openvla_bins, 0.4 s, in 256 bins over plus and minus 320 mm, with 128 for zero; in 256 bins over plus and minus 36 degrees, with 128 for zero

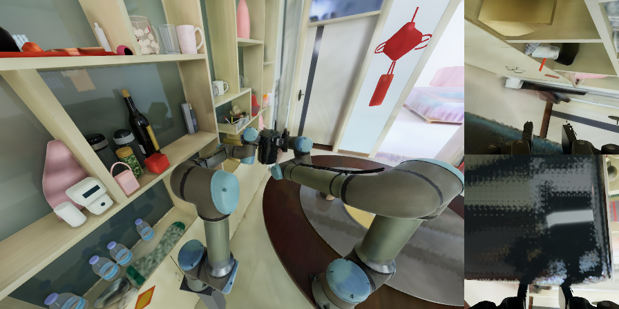R 344 -94 1003, -3 -16 99, 4 -99 -16, 31. L 174 -104 1036, 26 -1 96, 0 -100 -1, 30. Camera 915, -8 -83 -54

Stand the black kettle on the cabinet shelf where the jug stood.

121 125 124 128 123 124 87 121 126 122 127 124 124 87
